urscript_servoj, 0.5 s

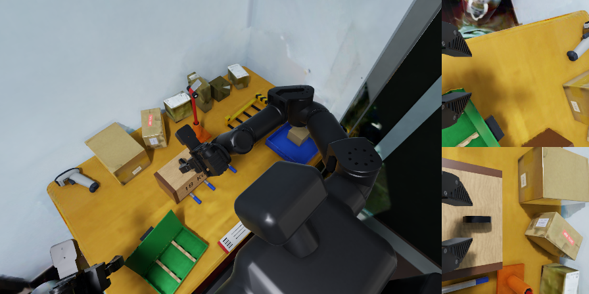R joints -78 -40 87 -126 -130 5 -87, 451 -48 199, 57 2 -82, 5 -100 0, 47. L joints -81 107 -66 -133 119 68 22, 334 352 221, 40 -14 -91, -34 -94 0, 52. Camera 21 188 1002, 41 -38 -83, -68 -73 0
servoj([-1.3699, -0.6924, 1.5129, -2.2027, -2.2622, 0.0820, -1.5136]) # right
rq_move(143) # right
servoj([-1.4154, 1.8693, -1.1534, -2.3193, 2.0854, 1.1885, 0.3786]) # left
rq_move(131) # left

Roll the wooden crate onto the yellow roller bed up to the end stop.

servoj([-1.4684, -0.6773, 1.6134, -2.1972, -2.2962, 0.0162, -1.4696]) # right
rq_move(141) # right
rq_move(130) # left
